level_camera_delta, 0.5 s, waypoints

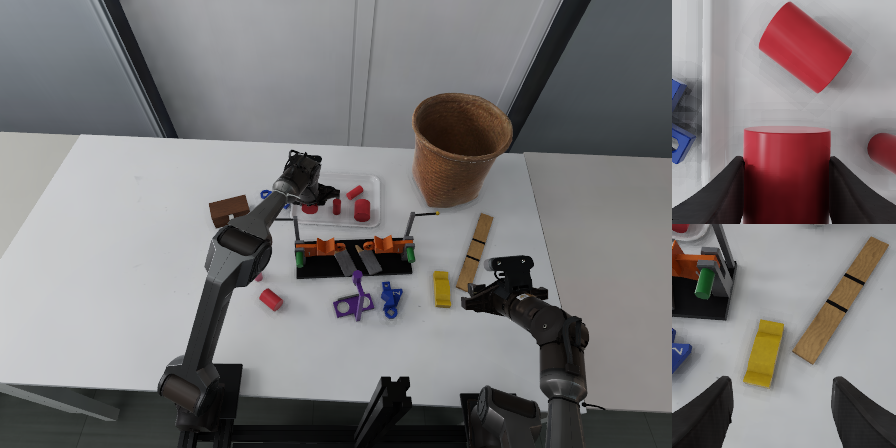R 325 749 350, -11 75 66, 99 2 14, 59. L -58 881 670, 2 95 32, 100 0 -5, 45. Camera 937, 1 83 56, 100 -2 0

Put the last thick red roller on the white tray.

R501493503503500499501 L498493505503501500455
